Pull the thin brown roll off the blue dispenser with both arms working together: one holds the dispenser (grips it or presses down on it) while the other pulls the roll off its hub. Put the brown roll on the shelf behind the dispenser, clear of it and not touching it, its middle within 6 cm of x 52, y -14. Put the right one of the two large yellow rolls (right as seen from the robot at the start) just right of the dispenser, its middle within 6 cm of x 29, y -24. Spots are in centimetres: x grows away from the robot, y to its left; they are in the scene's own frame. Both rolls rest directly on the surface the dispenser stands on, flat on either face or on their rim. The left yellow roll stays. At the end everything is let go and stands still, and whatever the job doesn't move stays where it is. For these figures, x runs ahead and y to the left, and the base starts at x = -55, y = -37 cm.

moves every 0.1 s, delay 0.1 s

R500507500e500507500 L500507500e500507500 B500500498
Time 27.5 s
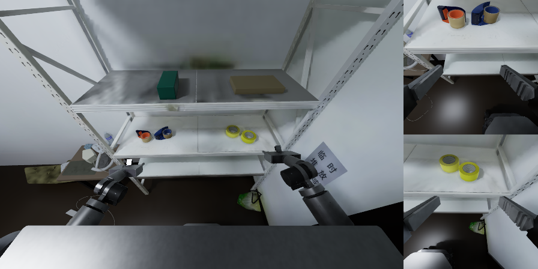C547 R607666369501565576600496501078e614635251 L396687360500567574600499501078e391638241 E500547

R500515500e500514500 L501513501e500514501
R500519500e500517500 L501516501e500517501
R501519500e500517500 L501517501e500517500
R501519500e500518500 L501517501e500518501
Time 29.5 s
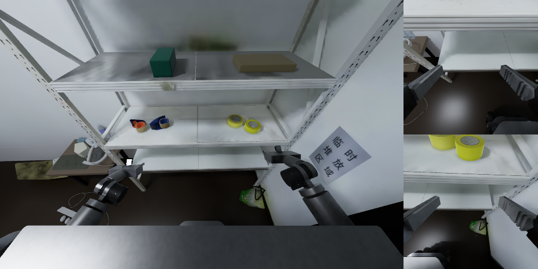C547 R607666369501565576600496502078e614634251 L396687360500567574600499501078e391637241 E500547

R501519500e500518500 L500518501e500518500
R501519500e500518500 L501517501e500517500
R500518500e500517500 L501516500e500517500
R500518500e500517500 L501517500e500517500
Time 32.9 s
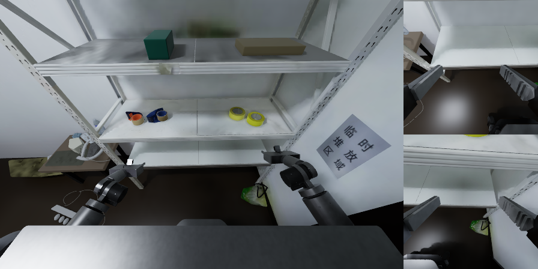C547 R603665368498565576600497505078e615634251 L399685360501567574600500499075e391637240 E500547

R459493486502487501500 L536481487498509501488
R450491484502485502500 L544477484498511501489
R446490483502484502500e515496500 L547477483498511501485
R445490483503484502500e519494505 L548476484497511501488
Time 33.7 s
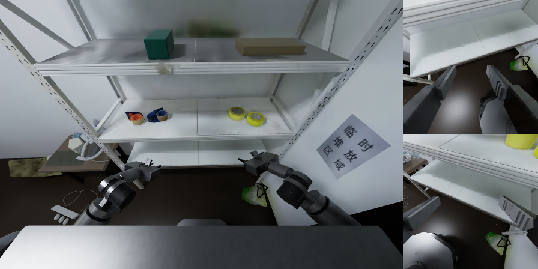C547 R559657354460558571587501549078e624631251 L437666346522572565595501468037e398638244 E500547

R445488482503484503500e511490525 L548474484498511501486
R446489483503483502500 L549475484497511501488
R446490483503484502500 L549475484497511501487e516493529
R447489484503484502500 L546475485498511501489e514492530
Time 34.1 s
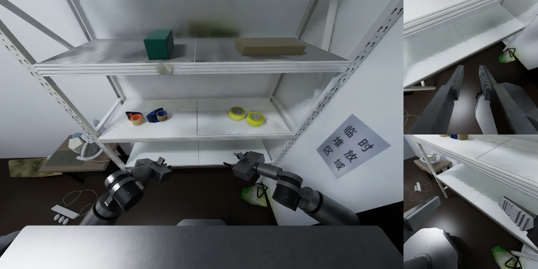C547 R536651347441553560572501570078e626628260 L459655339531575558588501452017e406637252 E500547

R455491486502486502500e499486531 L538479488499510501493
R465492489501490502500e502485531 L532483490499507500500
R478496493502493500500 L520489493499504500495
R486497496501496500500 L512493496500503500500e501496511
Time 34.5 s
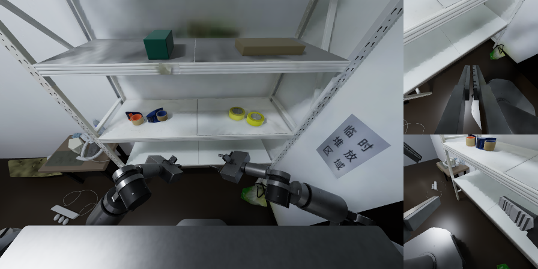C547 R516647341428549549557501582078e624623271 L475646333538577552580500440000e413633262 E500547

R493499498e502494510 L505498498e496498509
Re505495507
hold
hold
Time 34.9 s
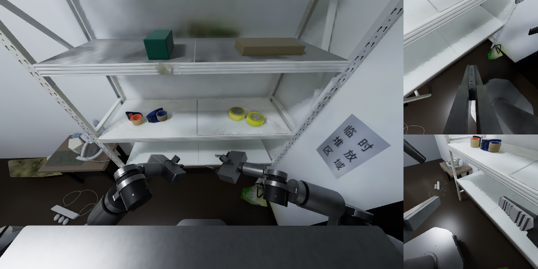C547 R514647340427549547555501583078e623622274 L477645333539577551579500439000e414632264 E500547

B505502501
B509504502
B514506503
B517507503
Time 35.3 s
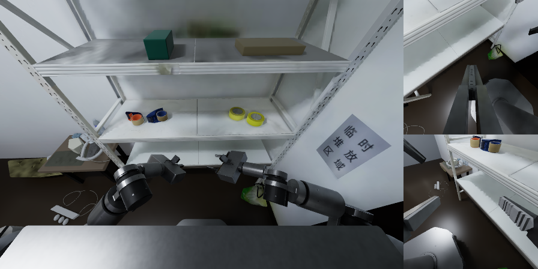C547 R514647340427549547555501584078e623622274 L477645333539577551579500439000e414632264 E500547

B518508503
B518508503
B518508504
B518508504
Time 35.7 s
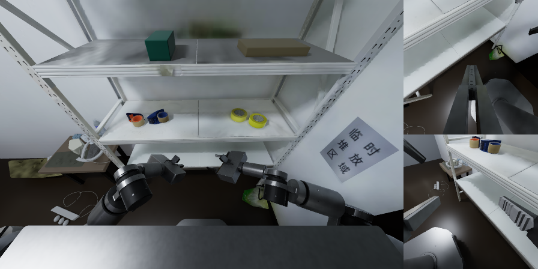C547 R514647340427549547555501584078e623622274 L477645333539577551579500439000e414632264 E500547

B518508504
B518508503
B518508504
B518508504
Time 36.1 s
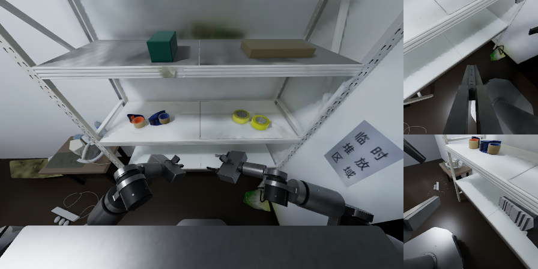C547 R514647340427549547555501584078e623622274 L477645333539577551579500439000e414632264 E500547

B518508504
B518508504
B518508504
B518508504
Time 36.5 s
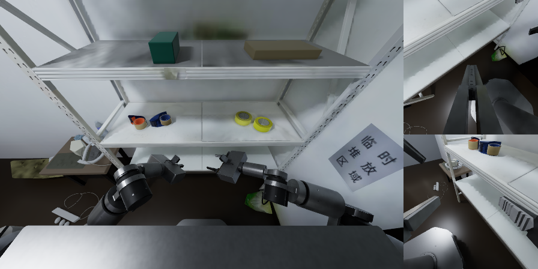C547 R514647340427549547555501584078e623622274 L477645333539577551579500439000e414632264 E500547

B518508503
B518509503
B518509504
B518509504
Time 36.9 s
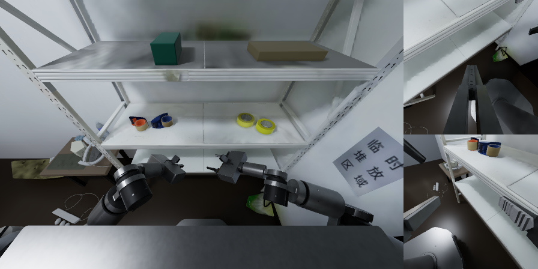C547 R514647340427549547555501584078e623622274 L477645333539577551579500439000e414632264 E500547

B518508504
B518508504
B518508504
B518508504
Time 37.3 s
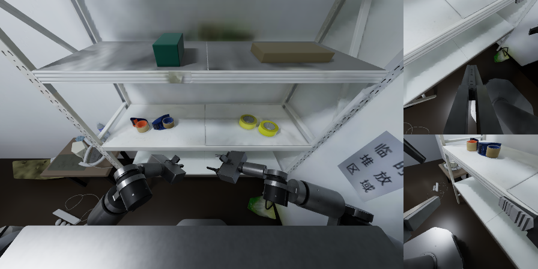C547 R514647340427549547555501584078e623622274 L477645333539577551579500439000e414632264 E500547

B518508504
B518508504
B518508503
B518508503
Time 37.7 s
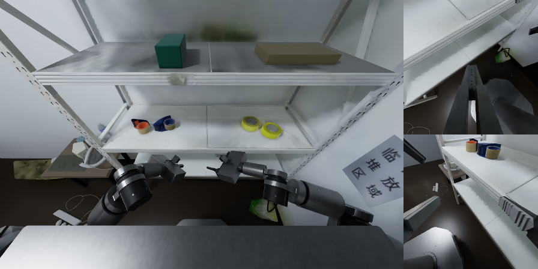C547 R514647340427549547555501584078e623622274 L477645333539577551579500439000e414632264 E500547

B519508504
B519508504
B519508504
B518508504
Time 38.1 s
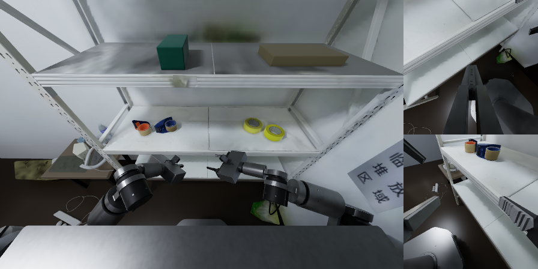C547 R514647340427549547555501584078e623622274 L477645333539577551579500439000e414632264 E500547

B518508504
B518508504
B518509503
B518509503
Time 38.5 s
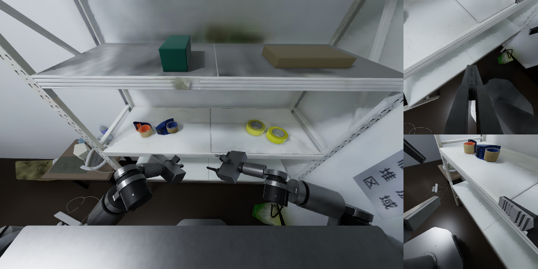C547 R514647340427549547555501584078e623622274 L477645333539577551579500439000e414632264 E500547

B518509503
B518508504
B518508504
B518508504
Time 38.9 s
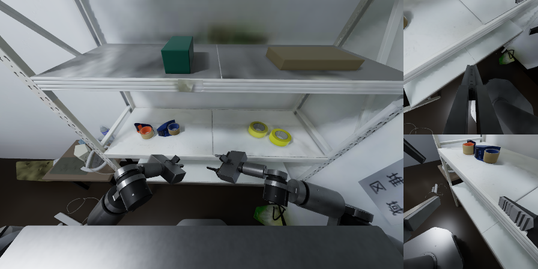C547 R514647340427549547555501584078e623622274 L477645333539577551579500439000e414632264 E500547

B518508504
B518508504
B518508504
B518508503
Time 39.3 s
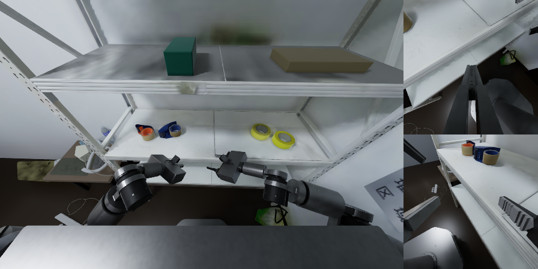C547 R514647340427549547555501584078e623622274 L477645333539577551579500439000e414632264 E500547

B518508503
B518508504
B518508504
B518508504
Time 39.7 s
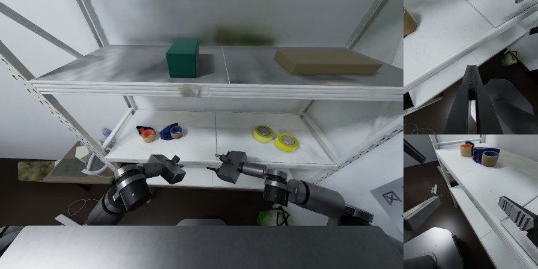C547 R514647340427549547555501584078e623622274 L477645333539577551579500439000e414632264 E500547

B518508504
B518508504
B518508504
B518508504
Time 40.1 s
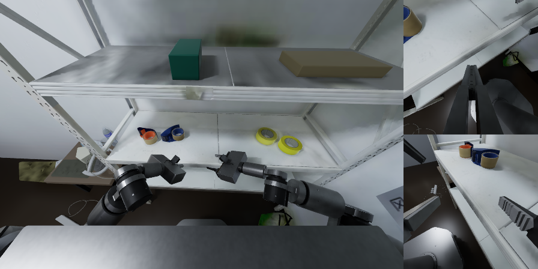C547 R514647340427549547555501584078e623622274 L477645333539577551579500439000e414632264 E500547

B518508503
B518508503
B518508504
B518508504
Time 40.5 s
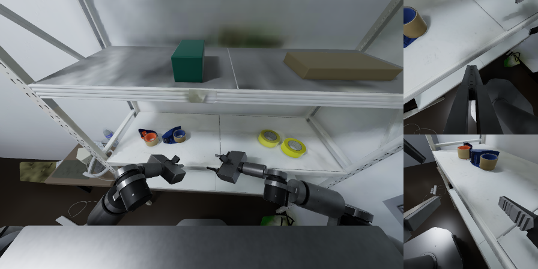C547 R514647340427549547555501584078e623622274 L477645333539577551579500439000e414632264 E500547

B518508504
B518508504
B518508504
B518509504
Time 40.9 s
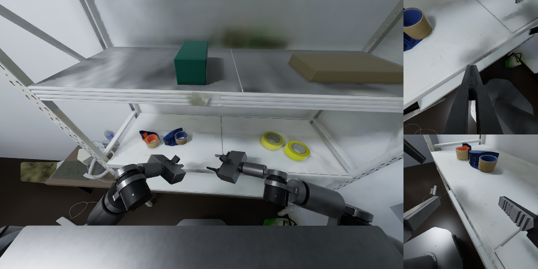C547 R514647340427549547555501584078e623622274 L477645333539577551579500439000e414632264 E500547

B518509504
B519509503
B519508503
B519508504
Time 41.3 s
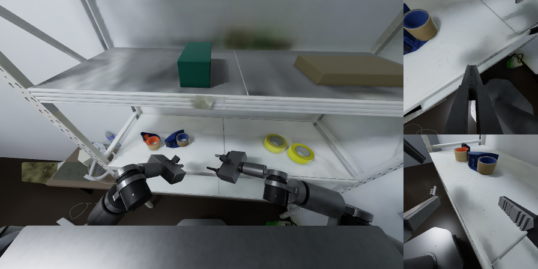C547 R514647340427549547555501584078e623622274 L477645333539577551579500439000e414632264 E500547

B518508504
B518508504
B518508504
B518508504
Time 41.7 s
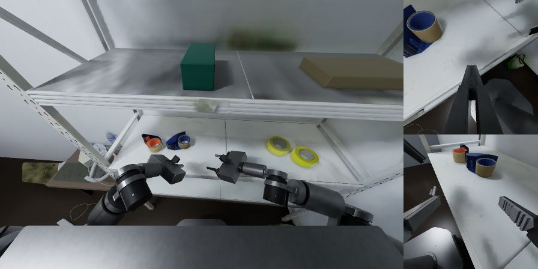C547 R514647340427549547555501584078e623622274 L477645333539577551579500439000e414632264 E500547

B518508504
B518508504
B518508503
B518508503
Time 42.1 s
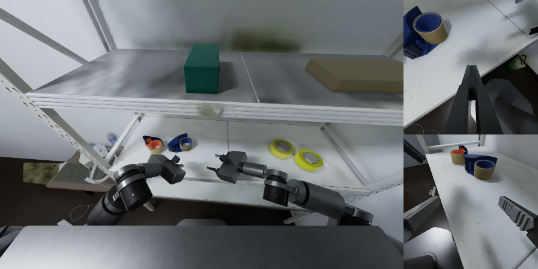C547 R514647340427549547555501584078e623622274 L477645333539577551579500439000e414632264 E500547

B518508503
B518508504
B518508504
B518508504
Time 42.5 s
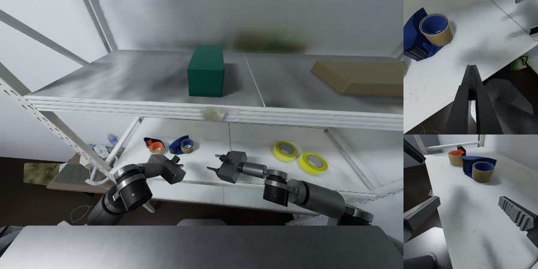C547 R514647340427549547555501584078e623622274 L477645333539577551579500439000e414632264 E500547

B518508504
B518508504
B518508504
B518508504
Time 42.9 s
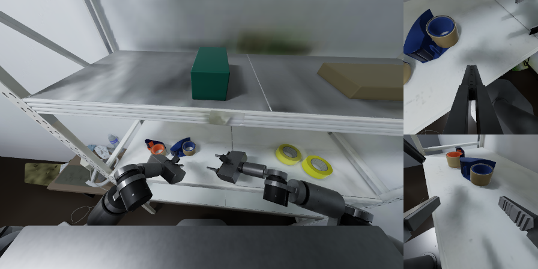C547 R514647340427549547555501584078e623622274 L477645333539577551579500439000e414632264 E500547

B519508504
B519508504
B519508503
B518508503
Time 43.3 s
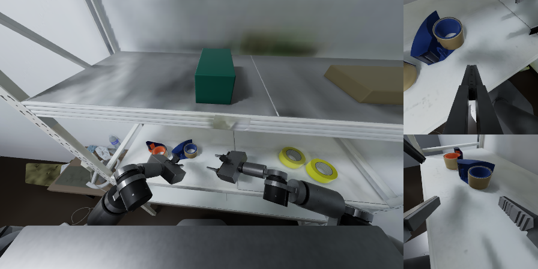C547 R514647340427549547555501584078e623622274 L477645333539577551579500439000e414632264 E500547

B518508504
B518508504
B518508504
B518508504
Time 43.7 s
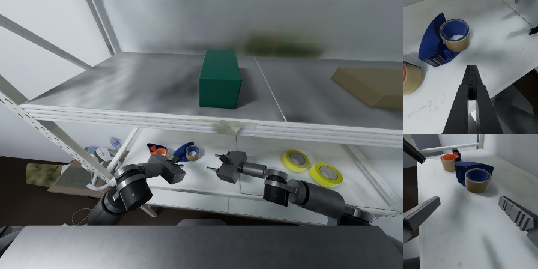C547 R514647340427549547555501584078e623622274 L477645333539577551579500439000e414632264 E500547

B518508504
B518508504
B518508503
B518508503
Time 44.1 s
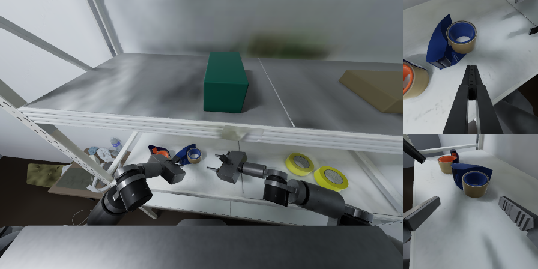C547 R514647340427549547555501584078e623622274 L477645333539577551579500439000e414632264 E500547

B518508504
B518508504
B518508504
B518508504
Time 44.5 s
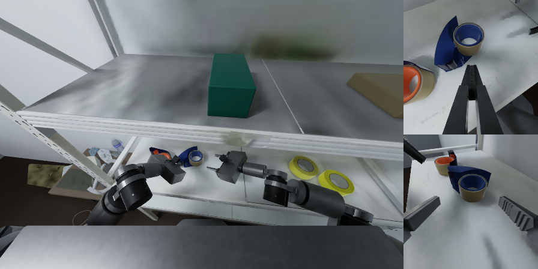C547 R514647340427549547555501584078e623622274 L477645333539577551579500439000e414632264 E500547

B518508504
B518508504
B518508504
B514506502
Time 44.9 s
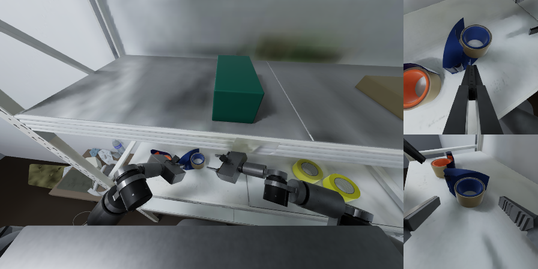C547 R514647340427549547555501584078e623622274 L477645333539577551579500439000e414632264 E500547

B509504501
B505503501
hold
hold
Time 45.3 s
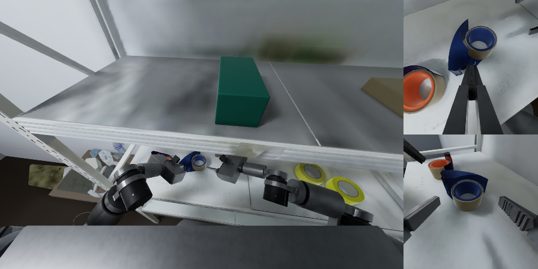C547 R514647340427549547555501584078e623622274 L477645333539577551579500439000e414632264 E500547

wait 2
R498506500 L502502502
R496511501 L503505503
R491521502500501500500 L506511506
R487529503500502500500e487505497 L508516508
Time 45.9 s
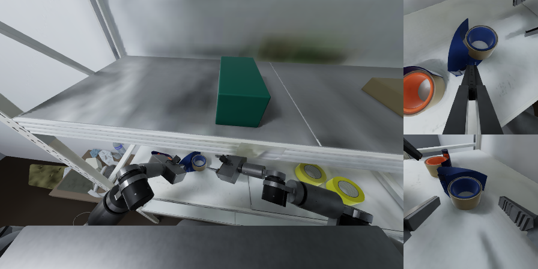C547 R514651341428550548556500583078e622623273 L478647334539577551579501439000e413632264 E500547

R486531502500503500500e486505497 L509517509
R487530503 L510518510e495498507
R488520503 L508515509e494498509
R489511504500501500500 L505511507
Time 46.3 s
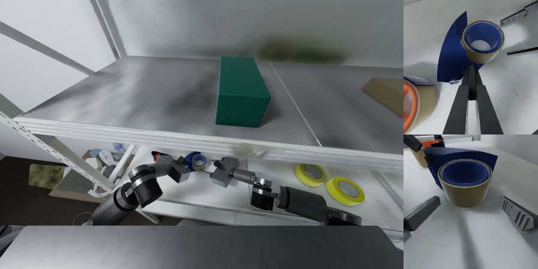C547 R508665343430550551558500581078e615625271 L482655338539577551579500439000e412632265 E500547

R490507506 L504509506
R490504506 L504508506
R491502506 L504506504
R492502505 L503505503
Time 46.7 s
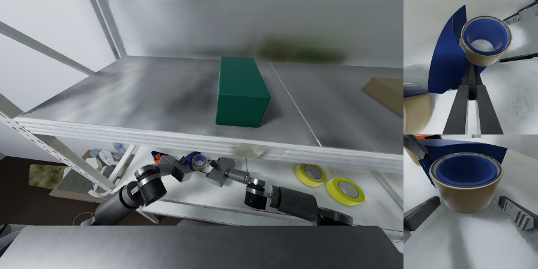C547 R504666345430550551559500581078e610626272 L484658341539577551579501439000e412632266 E500547

R495501503 L501503502
R498500501 Le498499505
hold
hold
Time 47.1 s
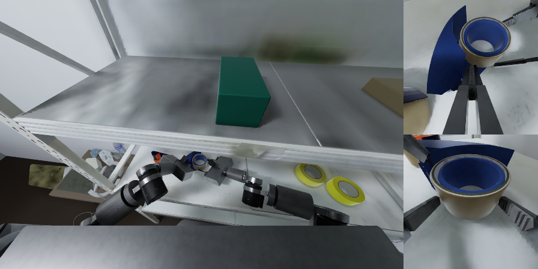C547 R502666346430550551559500581078e608626273 L484658342539576551579500439000e411631267 E500547

hold
hold
L501501500
L501502501
L501502502
